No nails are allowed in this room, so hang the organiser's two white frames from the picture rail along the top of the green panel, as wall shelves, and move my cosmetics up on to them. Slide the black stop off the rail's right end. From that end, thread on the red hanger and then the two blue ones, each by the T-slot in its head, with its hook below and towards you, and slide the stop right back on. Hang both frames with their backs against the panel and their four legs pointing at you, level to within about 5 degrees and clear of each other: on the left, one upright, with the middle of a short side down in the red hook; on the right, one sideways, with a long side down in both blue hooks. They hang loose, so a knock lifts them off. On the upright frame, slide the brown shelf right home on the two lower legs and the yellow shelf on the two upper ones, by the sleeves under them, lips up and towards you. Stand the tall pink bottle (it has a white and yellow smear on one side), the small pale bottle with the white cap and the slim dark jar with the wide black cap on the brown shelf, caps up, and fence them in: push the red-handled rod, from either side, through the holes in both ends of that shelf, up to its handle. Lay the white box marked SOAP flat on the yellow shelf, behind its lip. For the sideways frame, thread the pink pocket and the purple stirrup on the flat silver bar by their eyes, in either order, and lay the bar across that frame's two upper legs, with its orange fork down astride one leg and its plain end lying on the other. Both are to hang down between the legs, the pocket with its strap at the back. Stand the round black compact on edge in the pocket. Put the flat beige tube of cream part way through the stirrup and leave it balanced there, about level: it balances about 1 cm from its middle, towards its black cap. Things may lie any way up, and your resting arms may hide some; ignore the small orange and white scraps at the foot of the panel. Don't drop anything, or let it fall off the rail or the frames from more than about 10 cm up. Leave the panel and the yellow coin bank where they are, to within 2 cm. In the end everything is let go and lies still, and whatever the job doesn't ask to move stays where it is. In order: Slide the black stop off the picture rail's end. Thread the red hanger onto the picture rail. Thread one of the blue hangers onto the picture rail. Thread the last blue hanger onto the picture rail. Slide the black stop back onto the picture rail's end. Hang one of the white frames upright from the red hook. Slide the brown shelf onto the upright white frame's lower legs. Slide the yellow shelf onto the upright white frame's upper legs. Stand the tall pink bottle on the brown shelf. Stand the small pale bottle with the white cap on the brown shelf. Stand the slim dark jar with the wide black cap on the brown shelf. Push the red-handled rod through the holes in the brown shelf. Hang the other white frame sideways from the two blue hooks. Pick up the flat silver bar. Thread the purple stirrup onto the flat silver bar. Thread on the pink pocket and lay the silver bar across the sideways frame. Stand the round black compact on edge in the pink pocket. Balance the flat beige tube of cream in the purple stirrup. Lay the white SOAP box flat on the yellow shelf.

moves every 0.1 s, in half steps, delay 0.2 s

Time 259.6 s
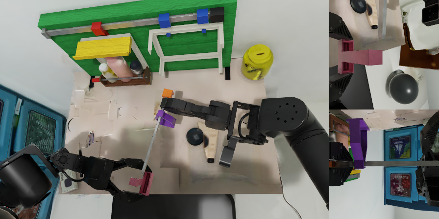C568 R465648306405499530501400500010e555613226 L451674251568570479471500404066e336617217

hold
hold
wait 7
L500498502
L501498506
L500498512
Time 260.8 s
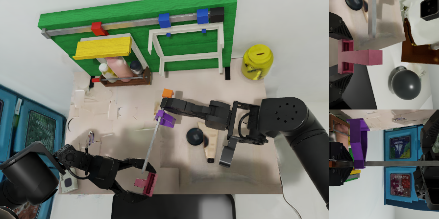C568 R465648306405499530501400500010e555613226 L452674252568571479470501405066e338619220

L500498516500500502490
L502496518
L504496516
L504498514
L504498514
L506498513
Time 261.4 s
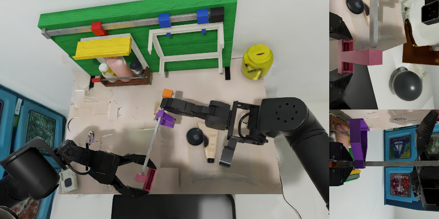C568 R465648306405499530501400500010e555613226 L452674255567571479470501405066e339620222

L506498513
L506498511
L506498511
L505498507
L503498506
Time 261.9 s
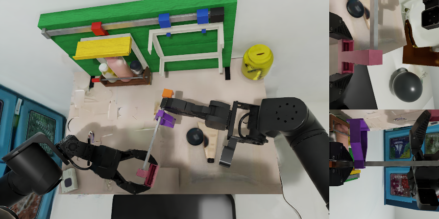C568 R465648306405499530501400500010e555613226 L453674258567571480470501405066e341621224

hold
hold
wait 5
L501500504
L501502506
L504502516
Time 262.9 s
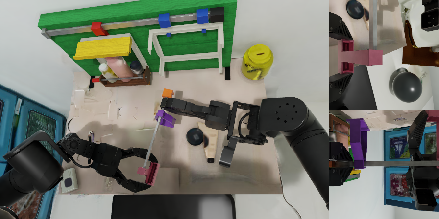C568 R465648306405499530501400500010e555613226 L454674259567571479470500405066e342622225

L509500523
L512498531
L510500531
L507502523
L507500519
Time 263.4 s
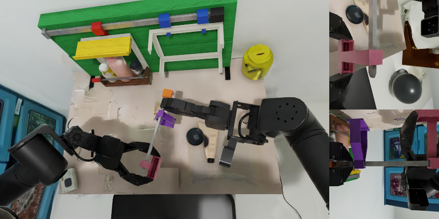C568 R465648306405499530501400500010e555613226 L455674264567571479470500405066e345623228

L506498517
L506500517
L506500513
L506500511
L504500512
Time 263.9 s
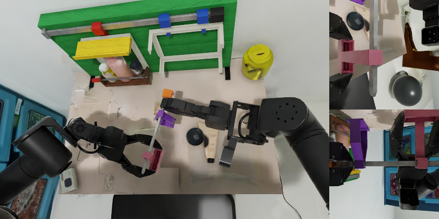C568 R465648306405499530501400500010e555613226 L457674269567571479470500404066e347625232

L506500511
L503500508
hold
hold
hold
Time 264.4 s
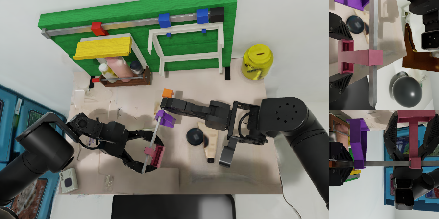C568 R465648306405499530501400500010e555613226 L458674272567571479470500404066e349625233

hold
L500500500500502500521
L500500500500500500521
L496494503500500500518
L490488503500500500508
L477476509
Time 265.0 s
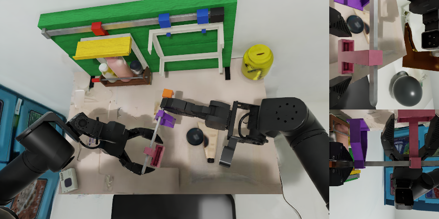C568 R465648306405499530501400500010e555613226 L458674272567571479469500405084e348624234

L467468512
R504494503500508500490 L462464517
R511486509500514500490 L460464516500496500500
R522476513500526500491 L447472525502484498500
R531468520500538500490 L436480533502476498500
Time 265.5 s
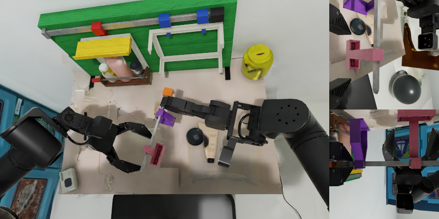C568 R466647307406498535501400499010e556613221 L450666275567571479470500405085e342620231

R538468515498542500490 L415492546503462496500
R544470514498544500491 L403498556505452493500
R547474520498546500490 L389504557503446496500
R547476522498548500490 L385504560503444494500
R550478524500548500490 L383504558503444494500
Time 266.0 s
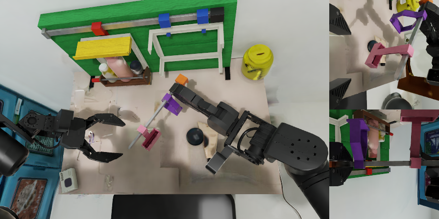C568 R477638315427499568500400499010e558611202 L429663287574567507506503400085e332613217

R550480526500546500490 L379508559501442494500
R550486530500546502490 L381506560501442494500
R551486533500548502491 L379506561501442494500e538518426
R547488538500548502490 L379506561503442494500e548526437
R544486542500548502490 L379504563503442494500
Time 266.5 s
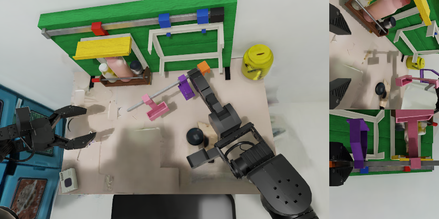C568 R491634324463499593499400499010e546616187 L400663303565561545554503416085e332610196

R539488547500544502490 L385504558501446494500
R533486548503542504491 L392502555503448494500
R523492537502530502491 L421500541503462496500
R509494525500518502491e473520528 L447500527502476498500
R508498513500510500490e498508518 L472500516500488500500
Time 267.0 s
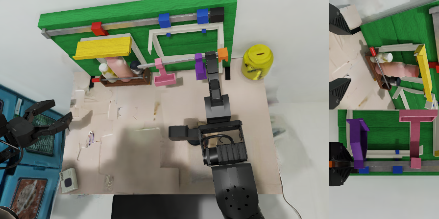C568 R501633334498499600499400499010e528626185 L375664316544556570584501446085e342616188

R497496504 L489500506
L496500501
L496500501
L496500501
hold
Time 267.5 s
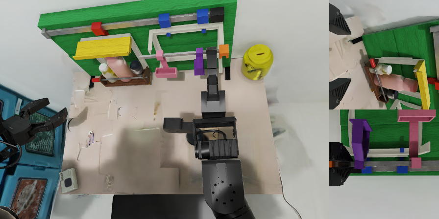C568 R502632336504499600500400499010e525628188 L371664319539556573588500453085e344618188

hold
hold
hold
hold
hold
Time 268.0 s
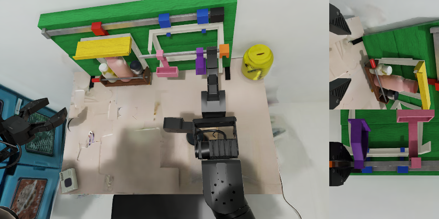C568 R502632336504499600500400499010e525628189 L370664319538556573588500453085e344618188

hold
hold
hold
hold
hold
